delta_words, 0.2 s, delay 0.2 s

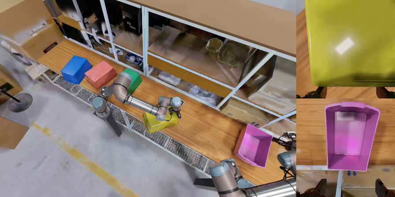R 955 1074 223, 22 89 40, -86 -1 51, 87. L 293 1357 576, 19 98 6, -32 0 95, 88. Camera 1479, 0 88 48, 100 0 0

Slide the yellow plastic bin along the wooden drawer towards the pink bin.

R open 1 L left 25 up 2 near 24 cw 4
